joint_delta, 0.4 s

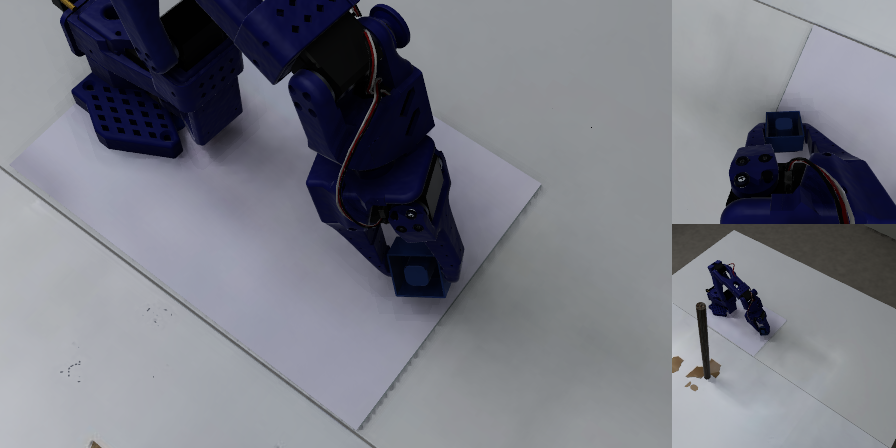R joints 0 -17 39 48 30, 212 2 45, 35 -1 -94, -83 -46 -31, 31. Camera 321 -194 531, -30 34 -89, 74 67 0

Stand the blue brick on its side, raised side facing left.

R500629324670360483
